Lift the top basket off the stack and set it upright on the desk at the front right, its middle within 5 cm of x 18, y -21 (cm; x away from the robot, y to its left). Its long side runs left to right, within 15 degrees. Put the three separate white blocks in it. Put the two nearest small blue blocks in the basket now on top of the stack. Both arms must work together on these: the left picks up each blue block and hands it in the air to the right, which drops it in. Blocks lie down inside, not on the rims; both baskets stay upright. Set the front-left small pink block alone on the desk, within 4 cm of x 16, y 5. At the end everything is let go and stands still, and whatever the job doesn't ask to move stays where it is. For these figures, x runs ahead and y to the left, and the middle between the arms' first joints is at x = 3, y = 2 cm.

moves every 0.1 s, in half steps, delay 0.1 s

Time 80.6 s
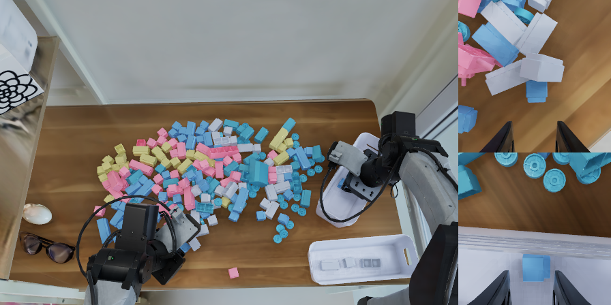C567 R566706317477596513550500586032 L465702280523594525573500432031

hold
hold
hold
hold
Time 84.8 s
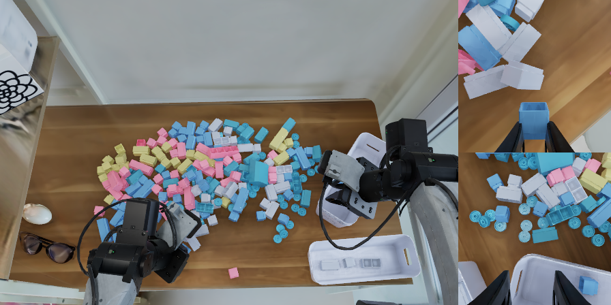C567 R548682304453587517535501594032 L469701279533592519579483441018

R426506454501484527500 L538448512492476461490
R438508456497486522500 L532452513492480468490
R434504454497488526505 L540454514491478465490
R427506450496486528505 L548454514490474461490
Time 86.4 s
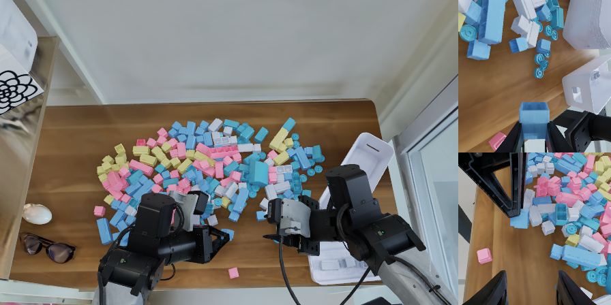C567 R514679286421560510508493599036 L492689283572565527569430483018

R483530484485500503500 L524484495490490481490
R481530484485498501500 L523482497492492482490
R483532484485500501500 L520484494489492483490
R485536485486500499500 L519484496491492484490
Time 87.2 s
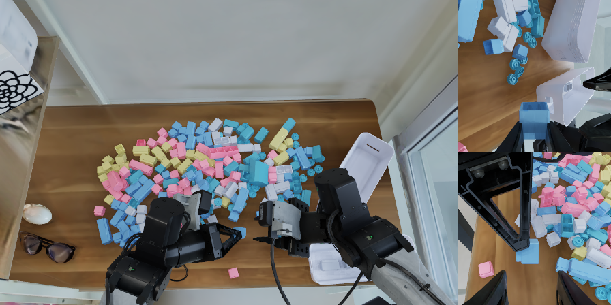C567 R509680285418557509507494600036 L499687284577556529560420496018

R497532487487500495500 L503492495
R499532487487500495500 L503492496
R498532489489502496500 L503490496
R500524492491502496500 L503490496
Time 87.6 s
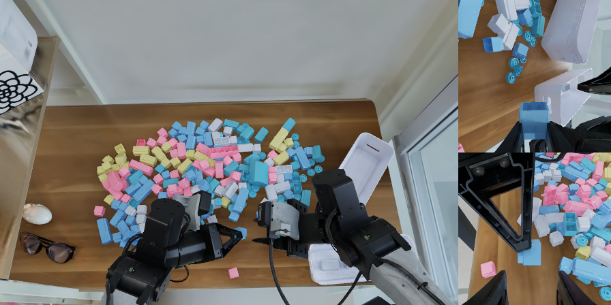C567 R509682284419558508507497600036 L499687283578556529559419498018

R499514496494502499500 L502494498
R500506500
R500504498
hold
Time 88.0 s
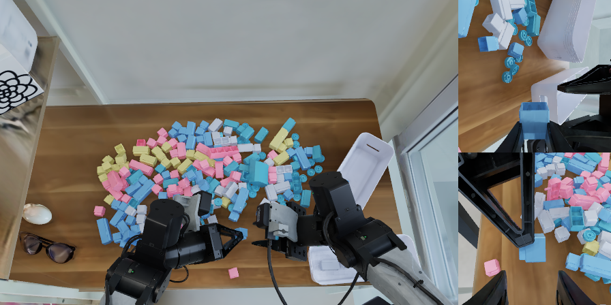C567 R509684283419558506508500600036 L499686283579554529558418497018

hold
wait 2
R489508502500496500500
R483516503500494502500
R481522502498494502500
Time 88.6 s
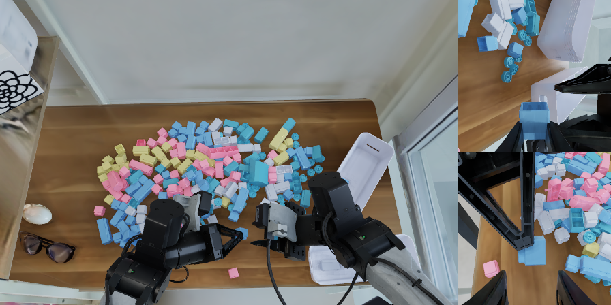C567 R507684284419558506507499600036 L499686283579554529557418497018

R490516498
R490510498
R488506498
R486510497
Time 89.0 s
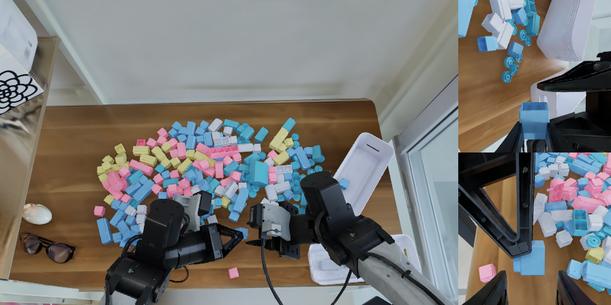C567 R505687284418558504505499600036 L499686283579554529557418497018

R486512499
R488514500
R490512500
R496510501
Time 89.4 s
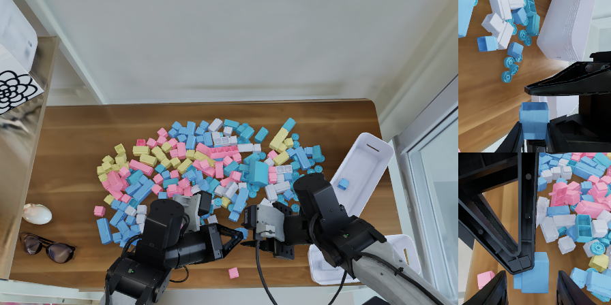C567 R503688284418557504504499600036 L499686283579554529557418497018

R500506502
R500504502498500498471
R500502500500500500471
R500502502500500500488
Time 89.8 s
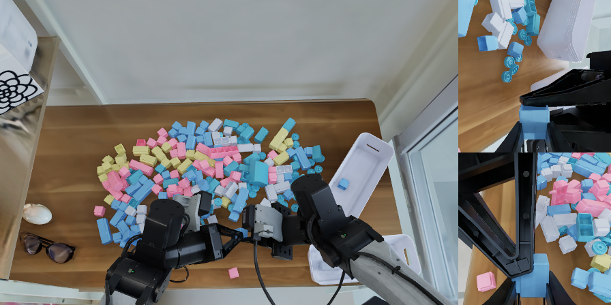C567 R502689284418558504504500600019 L499686283579554529557418497018

R500502500500498500490
R500500500500498500490
R500500500500498500490
hold
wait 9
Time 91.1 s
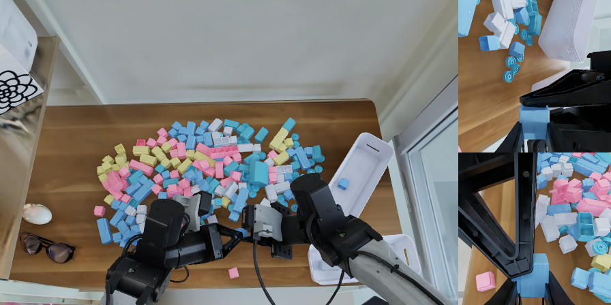C567 R502689284418558503504500600018 L499686283579555529558418498018

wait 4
L500498500502500500515
L500498500502500500515
L500498500500500500510
R499498504
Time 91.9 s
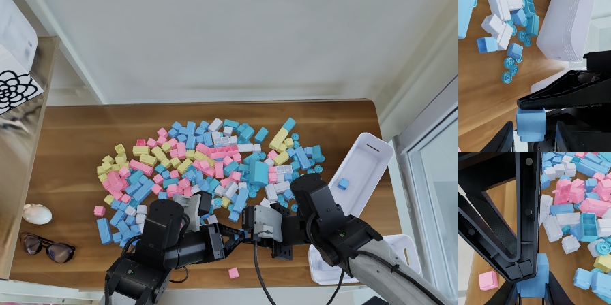C567 R502689283418558502503501600018 L499685283579554529558418496031

R499498504
R501500504
R529498508499506496490 L493498496
R557498512500508492490 L485492495
R575488524500512488490 L477484495498500502500
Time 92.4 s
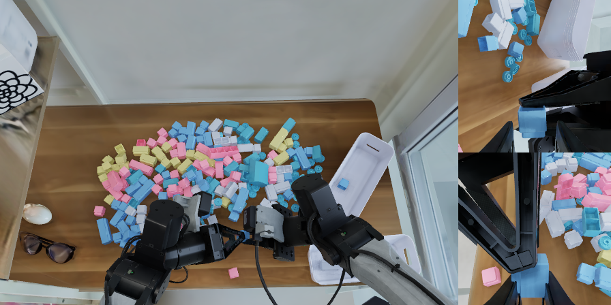C567 R505691283420560501505505600018 L499686282578555528558419497031

R574474536507510485490 L471472500504502503500
R558472537511506486490 L479468502507504504500
R559476543512508482490 L479470504511506504500
R568486545507512475490 L475474503509506508500
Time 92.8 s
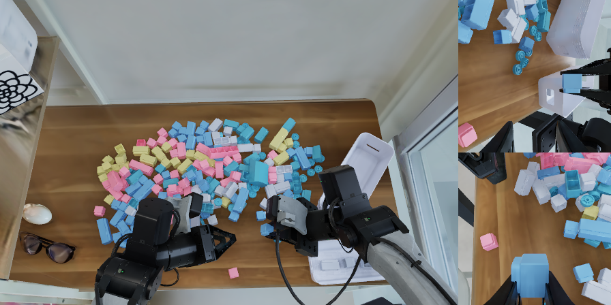C567 R517689286426567504513509599018 L494685281576559527561421501031

R572492548506514473490 L473476504509506508500
R576494548505516468490 L472476508510508512500
R580494547501516465490 L469480510507510514500
R575496544503516468490 L471482510507510514500
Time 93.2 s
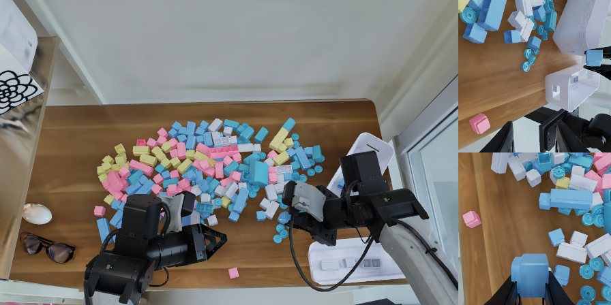C567 R528687292435576508523509597018 L489682281573563525565424501031

R578496545501516467490 L469484514509508516506
R585496542497518465490 L465484513508508520506
R583496542497516467490 L462486515508508520500
R585496542497518465490 L462490517508508522500
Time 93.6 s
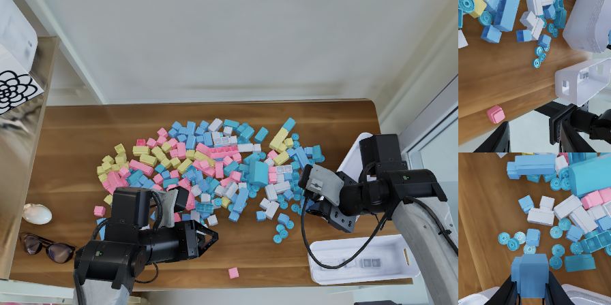C567 R539685299448585512534508594018 L484680282569569523571430499037

R588498541496518462490 L460492514507508524500
R582498538495518464490 L463492513506506522500
R581512535495518466490 L456490513505506524500
R581524531493518466490 L450490514504508527500
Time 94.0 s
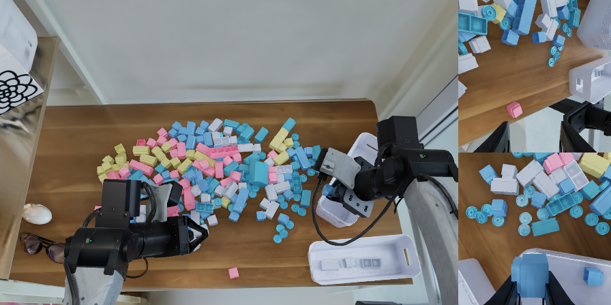C567 R551684305463592514544504590018 L479679283562576521578437496037

R563552519494514472490 L448490516504508529506
R543566511496510479490 L450492514504508527506
R525568497495506487490 L457496511503508523500
R516570483489506492490 L463496509504506519500
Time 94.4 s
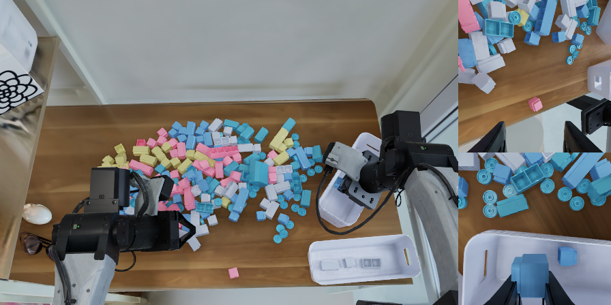C567 R558690310474595516548499588018 L472677285553583519585447493042

R511560486491506494490 L470498508503504517500
R509552486493506494490 L474496505501504515500
R509546486493506494490 L479496504500502512500
R507540485493506496490 L481498504500502510500
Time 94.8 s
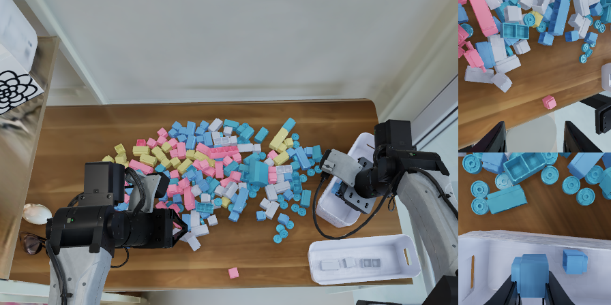C567 R559698310475596515549499587018 L468676285548586518588453491042

R507538485493504496490 L483498505500500508500
R505534487493504496490 L483498503498500508500
R505534487493504496490 L485496501499500506500
R505532487493504496490 L485496503499500506500
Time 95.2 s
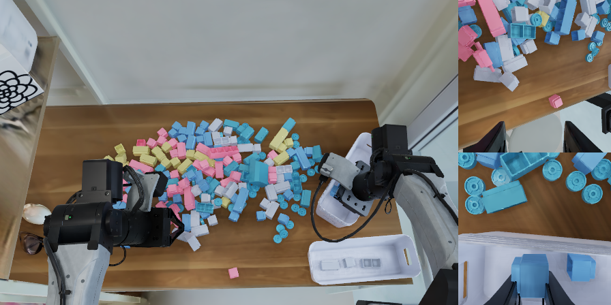C567 R559702310475596515549499587018 L467676286545588518589456490042

R505530485493504496490 L485496503
R505524485493506496515 L489498502
R507520487493506496515 L492498500
R507518487493506496511 L494498501
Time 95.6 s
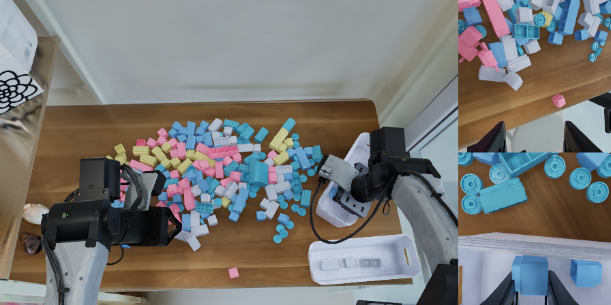C567 R559704309475596515549499587026 L466676286544588518590457489042

R506516489495504497500 L494498501
R506516489495504497500 L494498501
R506516489495504497500 L494498501
R504512489495504497500
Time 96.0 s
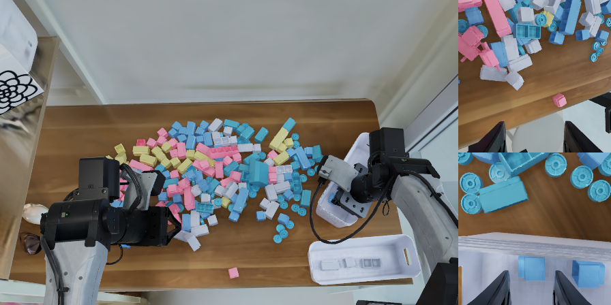C567 R559705309476596514550500587032 L465676286543588518590458490042

R503508495
R502502498
R502502498
hold
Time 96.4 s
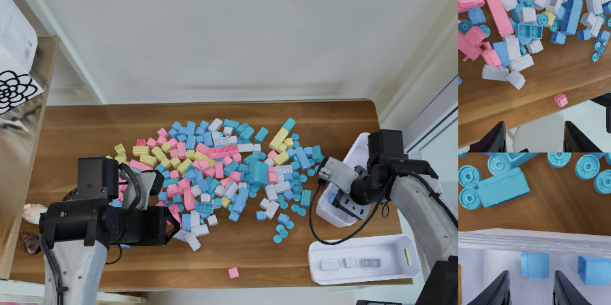C567 R560706308477597513551501586032 L465676286543589518590458490042

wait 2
R500462500500498500506
R500424500500498500506
R496380509510498500509
R493350525525498499507
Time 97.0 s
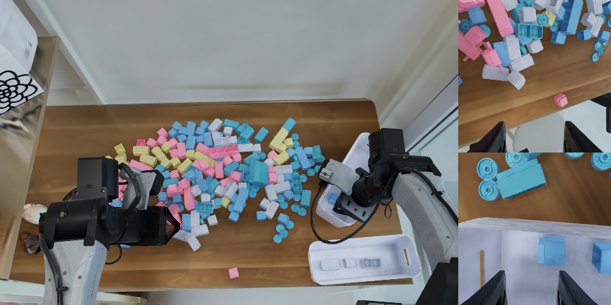C567 R560702305477597506551507586039 L465676286543589517590458490042

R479338514537500500505
R465338503543500501500
R470388498532500503500
R485434503520502502500
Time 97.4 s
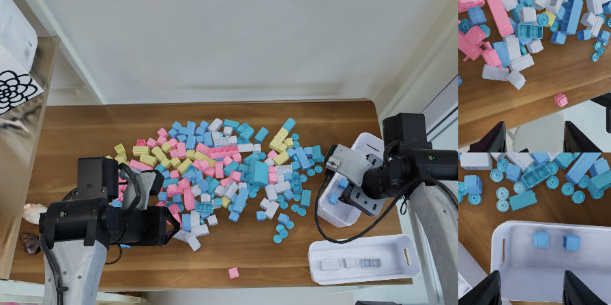C567 R557679306477595521551493586045 L465676286543589517590458490042

R495474503506502501500
R496482501
R495482503
R495480503
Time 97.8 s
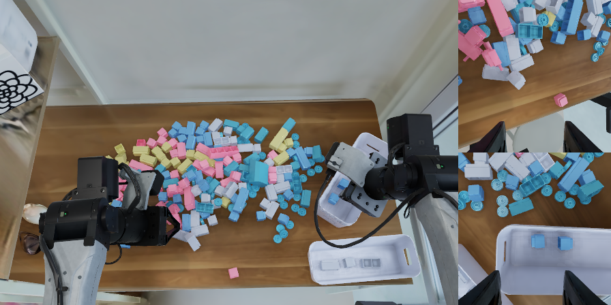C567 R556676305477594525552490585045 L465676286543589517590458490042

R495484503
R497488504
R498494502
R500496500
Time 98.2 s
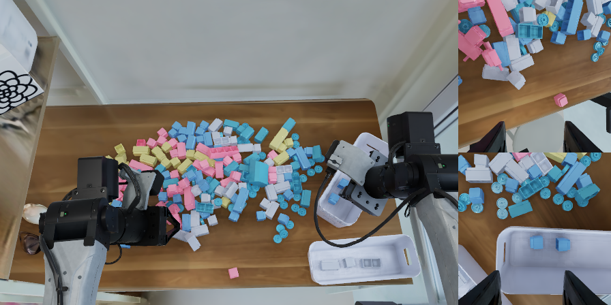C567 R556674306477594526551489585045 L465676286543589517590458490042

R500498500
hold
R482516500494496491490
R463536500485492483490
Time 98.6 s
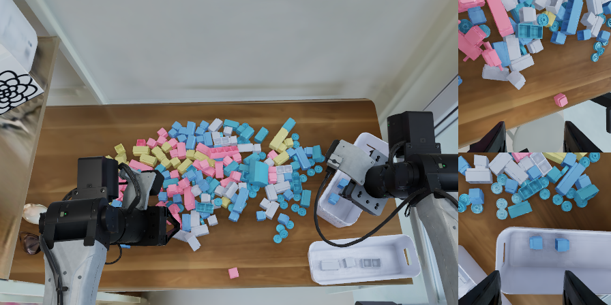C567 R555674306477594526551489585043 L465676286543589517590458490042

R451556500479492473482
R454566505474496468487
R470552506481500472494
R472552508484502470487
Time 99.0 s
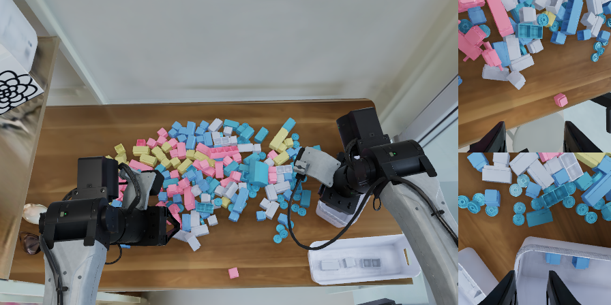C567 R545682305486598512541494591023 L465676286543589517590458490042

R468556508482498468487
R472550506483498472494
R483558505485500474500
R491558504488500477500
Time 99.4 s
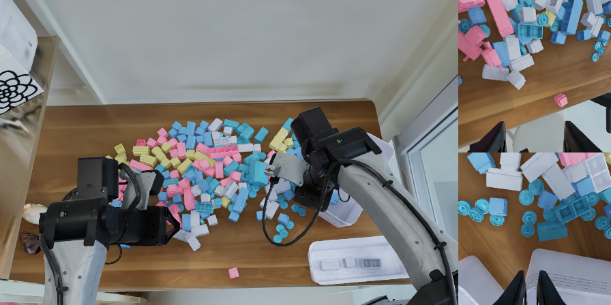C567 R538690305499600502537498593011 L465676286543589517590458490042

R491558504490498480500
R499554506493500482500
R505548505497500487500
R508544502496500489500
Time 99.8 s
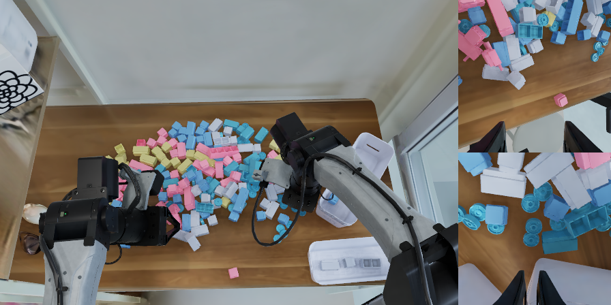C567 R536697306508600497536500593011 L465676286543589517590458490042

R511544494494500491500
R513544488492500490500
R513542488492498490500
R513540488492498490500
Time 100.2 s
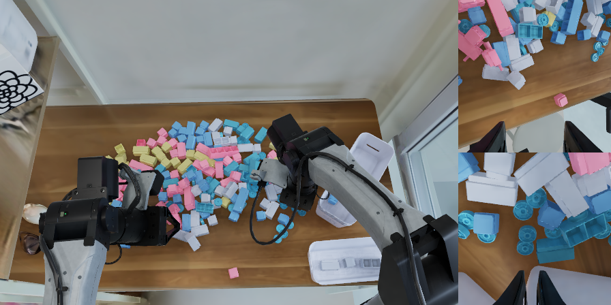C567 R536701307510599497536499593011 L465676286543589517590458490042

R511540488491498492500
R511540486491498492500
R511534486491498492500
R511528486493498492500
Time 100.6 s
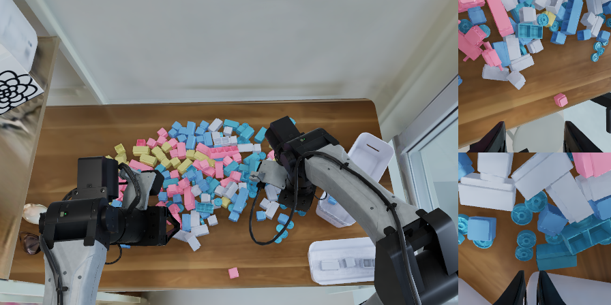C567 R536703307511599496536500593011 L465676286543589517590458490042

R511524488493498492500
R511522488495500495500
R511522488495500495500
R511522488495500495500
R510518492495500495500
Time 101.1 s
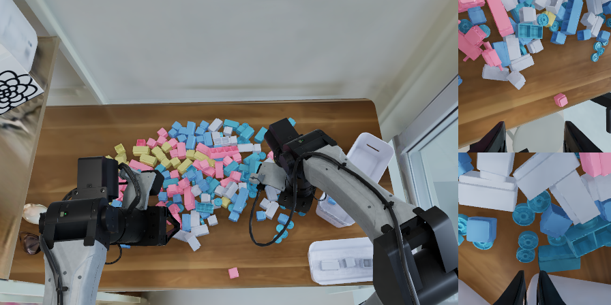C567 R537705306512599495535500593011 L465676286543589517590458490042

R507512495
R504506499
hold
hold
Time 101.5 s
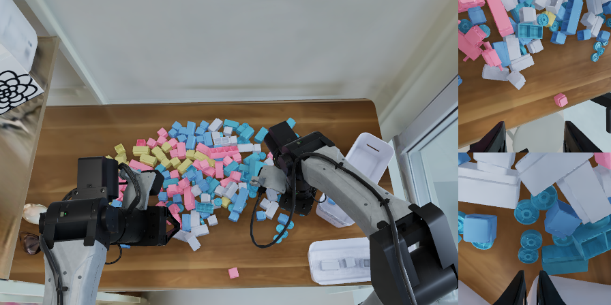C567 R538706306514599494535501594011 L465676286543589517590458490042

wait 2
R500506500500500500489
R498512500500500500489
R498514498
R499516496
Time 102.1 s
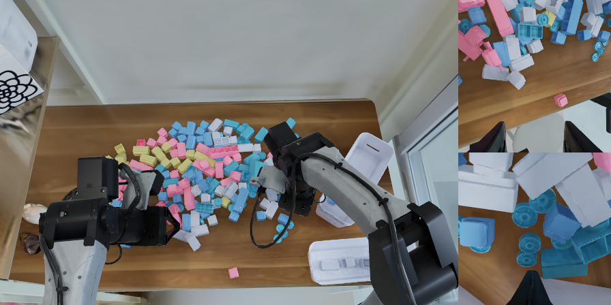C567 R537708306514599494535501594000 L465676286543589517590458490042

R498516498
R498514498
R498514498
R498514498
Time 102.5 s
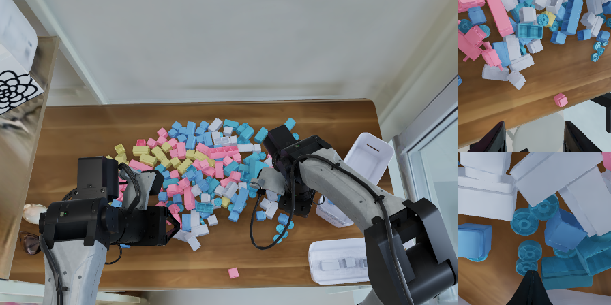C567 R538710306514599494535501594000 L465676286543589517590458490042

R498512498
R498512498
R498512498
R498512498
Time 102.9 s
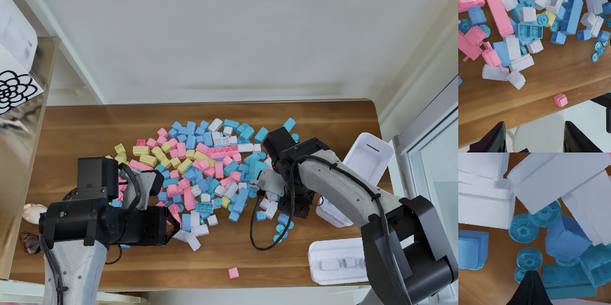C567 R538713306514599494535501594000 L465676286543589517590458490042

R498510498
R498508498
R498508498
R498508498
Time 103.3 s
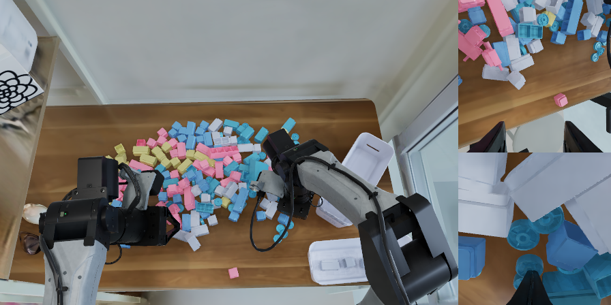C567 R538714305514599494535501594000 L465676286543589517590458490042

R498508498
R498504500
hold
hold
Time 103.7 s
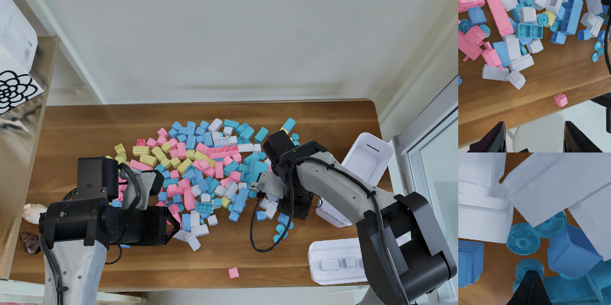C567 R538715305514599494535501594000 L465676286543589517590458490042

hold
hold
R498504500
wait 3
R500508498
R500510498
R500510498
R500508498
R497506495
R493504492
R489504492
R488502489
R484502487
R480504486
